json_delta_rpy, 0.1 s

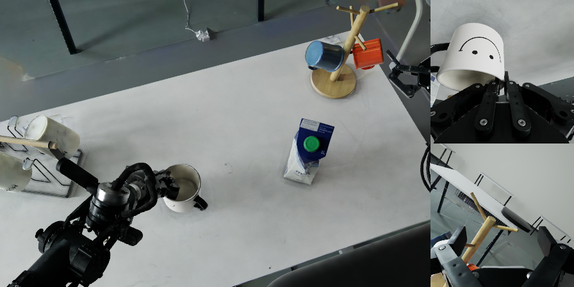R 522 -454 338, 98 19 5, 13 -81 57, 89. L 460 89 103, 46 -37 -81, 64 77 1, 9. Camera 92 70 963, 43 -12 -89, -27 -96 0

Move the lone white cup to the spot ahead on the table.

{"left": {"position": {"x": 13.5, "y": -8.0, "z": -4.5}, "rotation": {"roll": 0.3, "pitch": -0.1, "yaw": 2.6}, "grip": 0.00}}
